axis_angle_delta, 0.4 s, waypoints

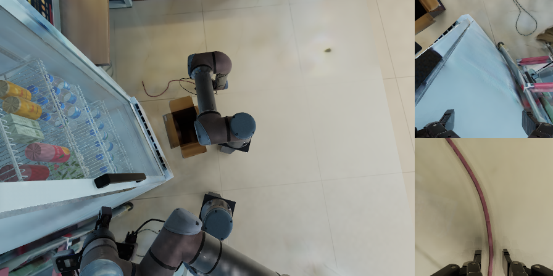R 328 -650 21, 0 0 -100, -50 -87 0, 29. L 377 272 1076, 49 -1 -87, -2 100 -2, 88. Camera 97 23 1778, 4 -15 -99, -97 -26 0

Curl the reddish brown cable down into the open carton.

right position: 0.0 0.0 -0.9; rotation: -0.75 -0.36 -0.55 0.2; gripper: 3.0
